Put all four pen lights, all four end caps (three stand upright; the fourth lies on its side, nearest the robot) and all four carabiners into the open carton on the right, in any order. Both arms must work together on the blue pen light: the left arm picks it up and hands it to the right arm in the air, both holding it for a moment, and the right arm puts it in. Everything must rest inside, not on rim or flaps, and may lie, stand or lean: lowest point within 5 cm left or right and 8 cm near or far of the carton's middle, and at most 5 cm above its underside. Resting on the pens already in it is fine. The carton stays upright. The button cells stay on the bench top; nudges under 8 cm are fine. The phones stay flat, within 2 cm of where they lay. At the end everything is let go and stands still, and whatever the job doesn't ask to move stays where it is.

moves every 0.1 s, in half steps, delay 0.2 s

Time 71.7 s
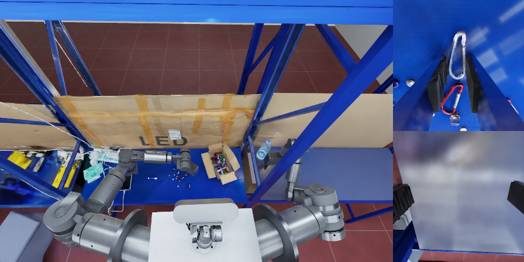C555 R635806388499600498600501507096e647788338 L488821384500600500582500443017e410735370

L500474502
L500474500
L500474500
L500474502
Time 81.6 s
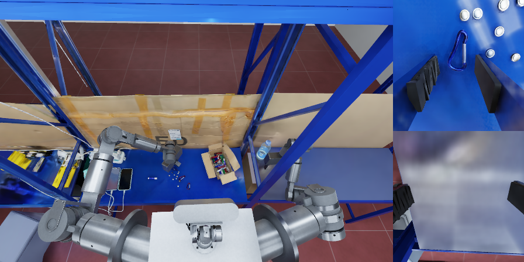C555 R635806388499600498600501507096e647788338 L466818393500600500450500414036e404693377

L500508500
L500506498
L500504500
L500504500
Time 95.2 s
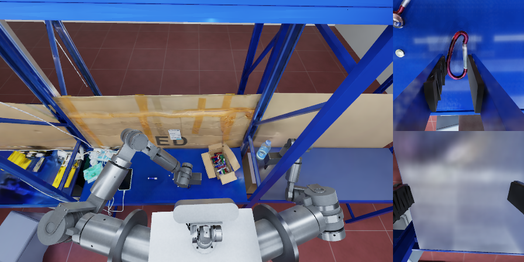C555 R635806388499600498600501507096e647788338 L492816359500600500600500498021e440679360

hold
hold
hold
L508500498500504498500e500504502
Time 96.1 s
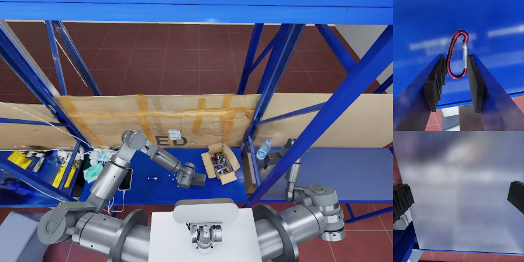C555 R635806388499600498600501507096e647788338 L502812357507600501598493481021e437683363

L625472492512550471500e492582512
L624464504516548470500e492590508
L616458523520542469500e489596505
L600458541524536472500e487600499
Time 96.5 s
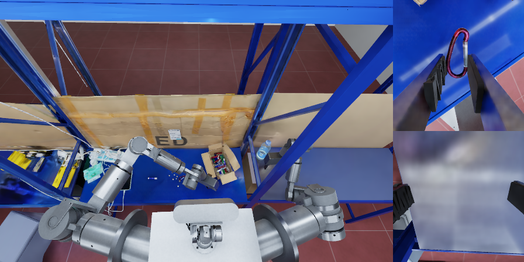C555 R635806388499600498600501507096e647788338 L529807356529596503580478444021e436699365

L577464560527528475500e486602493
L555474578527520482500e483600488
L527488590526512488500e484594483
L503504592523508493500e481588480
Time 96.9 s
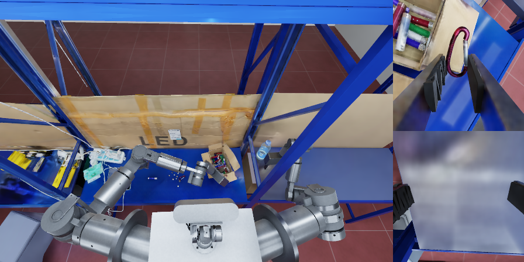C555 R635806388499600498600501507096e647788338 L550797368549586512557479420021e432720365

L484518590522504499500e481580478
L473528580519502502500e484568477
L467532563513500505500e485556481
L470528546510498506500e490540484
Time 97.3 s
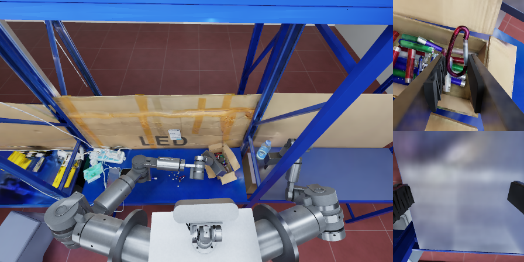C555 R635806388499600498600501507096e647788338 L549798389553581525551493414021e429738361

L483518524e494522491
L494508508e497508497
hold
hold
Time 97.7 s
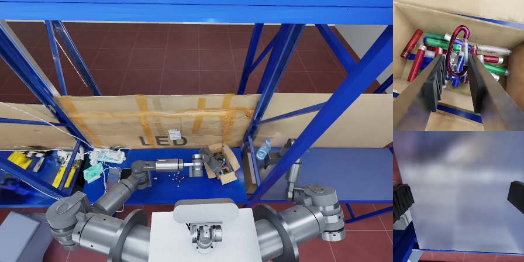C555 R635806388499600498600501507096e647788338 L545802397551581530551500414021e427746358

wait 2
L500510500
L500520500
L500524498
L500524498
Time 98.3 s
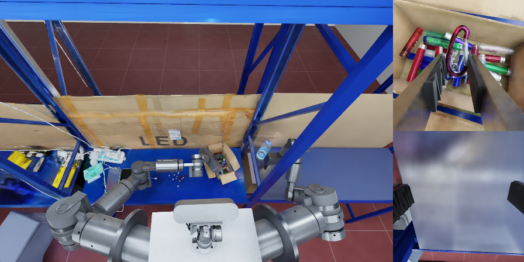C555 R635806388499600498600501507096e647788338 L544804398551581530551500414021e427747357

L500520500
L500516500
L500512498
L500508498
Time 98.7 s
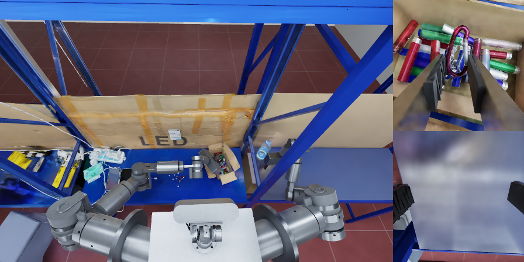C555 R635806388499600498600501507096e647788338 L544809397551581530551500414021e427749356

L500504500500500500514
L500502500500500500514
hold
hold
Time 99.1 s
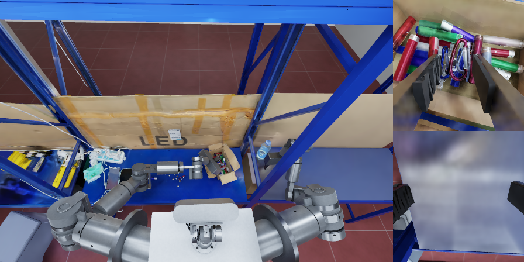C555 R635806388499600498600501507096e647788338 L544810397551581530551500414032e427749356

hold
hold
L500488500
L500478500
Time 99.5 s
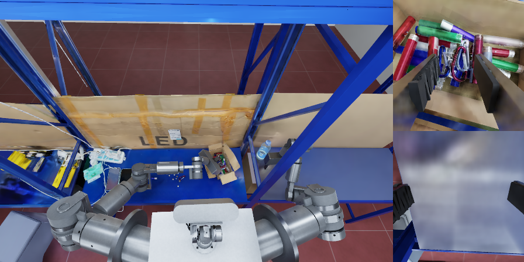C555 R635806388499600498600501507096e647788338 L544810397551581530551500414034e427749356

L500474502
L500474502e499478515
L500474500e499476515
L500472502
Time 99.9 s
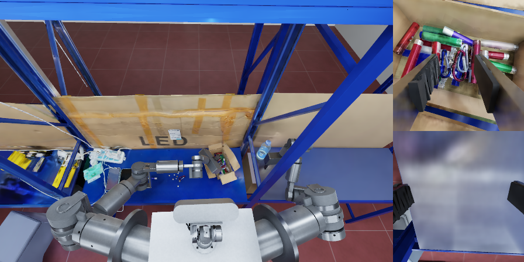C555 R635806388499600498600501507096e647788338 L544806397551581530551500414034e427747357

L500474502
L500474500
L500472500
L502472500
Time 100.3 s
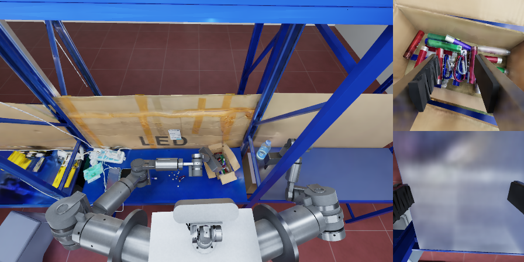C555 R635806388499600498600501507096e647788338 L544800397551581530551500414034e426743359

L502474500
L500474502
L500484502
L500496500
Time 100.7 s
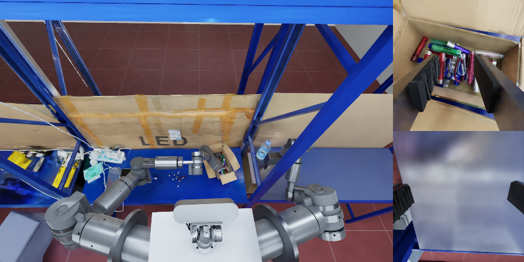C555 R635806388499600498600501507096e647788338 L544795397551581530551500414034e426741361

hold
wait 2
L497500497498500502500e499494504
L484504485497504505500e491478514
L465510471494506510500e478460528
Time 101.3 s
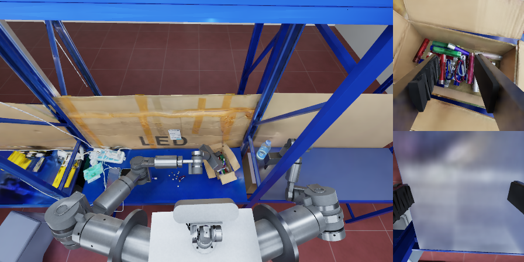C555 R635806388499600498600501507096e647788338 L544793397551581530551500414034e426739362

L439522465490506519500e473444535
L413534460487504525500e468430538
L384542459484500530500e460422540
L356548461481496535500e455418537
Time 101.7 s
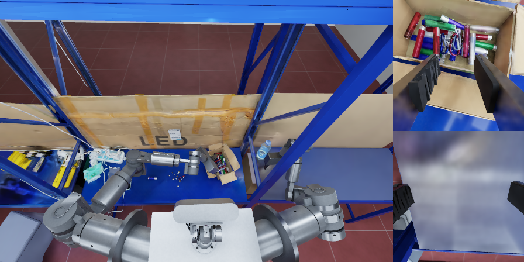C555 R635806388499600498600501507096e647788338 L534798389542588522547499412034e421730368

L338546465480492537500e454420531
L337536470481488535500e456426524
L352526472482486531500e461436517
L383516480487488525500e472452511
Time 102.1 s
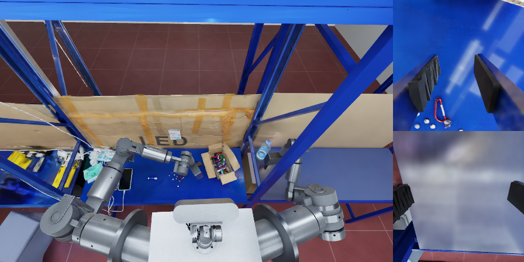C555 R635806388499600498600501507096e647788338 L501809379516598508552498414034e412714375

L431506487493492514500e483472506
L477502497e492490502
L496500501
hold
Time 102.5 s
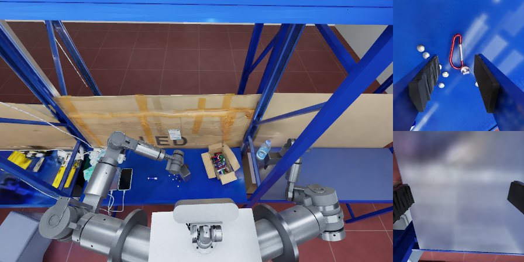C555 R635806388499600498600501507096e647788338 L480812375501600500558500419034e406704377

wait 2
L500510500
L500522500
L500524498
L500524498
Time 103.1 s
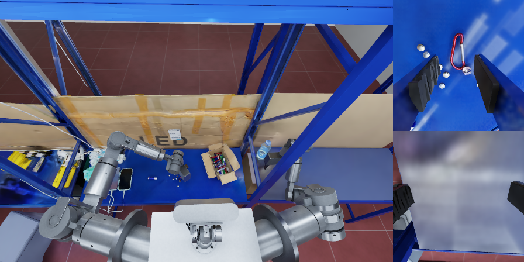C555 R635806388499600498600501507096e647788338 L480813375501600500558500419034e406705377

L500524500
L500522500
L500518498
L500514498
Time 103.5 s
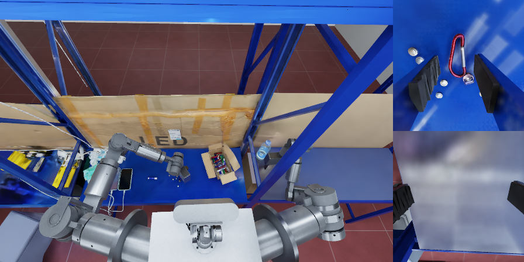C555 R635806388499600498600501507096e647788338 L480818375501600500558500419034e407708377

L500508500
L500506500
L500506500
hold
